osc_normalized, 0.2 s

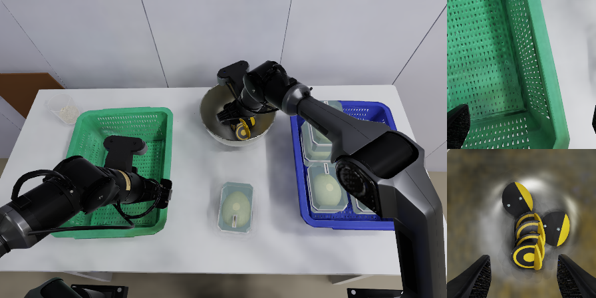R 459 -9 114, 33 19 -93, 48 -88 -1, 53. L 222 201 171, 32 -5 -95, -17 -99 0, 99. Camera 1 5 728, 50 4 -87, 2 -100 -4

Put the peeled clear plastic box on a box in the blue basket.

[-0.337, 0.028, 0.045, -0.008, 0.042, -0.211, -0.89, 0.000, 0.000, 0.000, 0.000, 0.000, 0.000, -0.99]
